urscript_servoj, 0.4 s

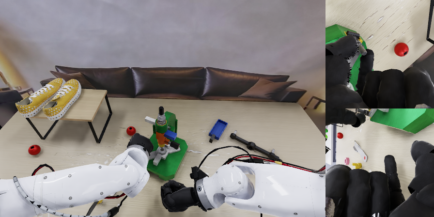R joints -33 -39 -14 -103 -139 -1 -26, 342 -32 60, 68 21 -70, 30 -95 0, 29, tips -44 -127 196, -23 -160 196, -42 -128 96, -29 -131 86, -8 -124 83. L joints 46 -58 -5 -97 75 39 -46, 460 83 61, 4 6 -100, 100 3 4, 16, tips -10 143 196, -8 160 182, -28 134 93, -16 135 89, 2 128 78. Camera 83 -17 686, 72 1 -69, 1 -100 -1
servoj([-0.5842, -0.6865, -0.2492, -1.7945, -2.4174, -0.0140, -0.4602]) # right
rq_move(174) # right
set_thumb([-0.044, -0.127, 0.196]) # right
set_index([-0.023, -0.160, 0.196]) # right
set_middle([-0.042, -0.128, 0.096]) # right
set_ring([-0.029, -0.131, 0.086]) # right
set_little([-0.008, -0.124, 0.083]) # right
servoj([0.8013, -1.0054, -0.0938, -1.7005, 1.3083, 0.6865, -0.8028]) # left
rq_move(212) # left
set_thumb([-0.010, 0.143, 0.196]) # left
set_index([-0.008, 0.160, 0.182]) # left
set_middle([-0.028, 0.134, 0.093]) # left
set_ring([-0.016, 0.135, 0.089]) # left
set_little([0.002, 0.128, 0.078]) # left

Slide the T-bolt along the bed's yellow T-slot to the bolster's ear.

rq_move(168) # right
set_index([-0.023, -0.159, 0.196]) # right
servoj([0.8098, -1.0563, -0.1244, -1.6655, 1.3400, 0.7181, -0.8951]) # left
rq_move(202) # left
